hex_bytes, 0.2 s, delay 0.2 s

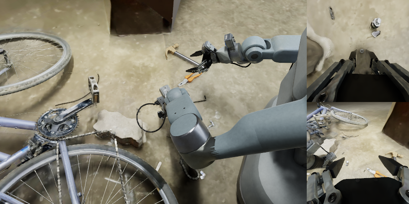R 163 805 771, -80 55 24, 29 0 96, 101. L 47 1036 612, -16 95 27, 87 1 50, 25. Camera 1052, 0 83 56, 100 0 0

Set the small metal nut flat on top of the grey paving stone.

8008008008008008000007FB7F780E80780180CBE9
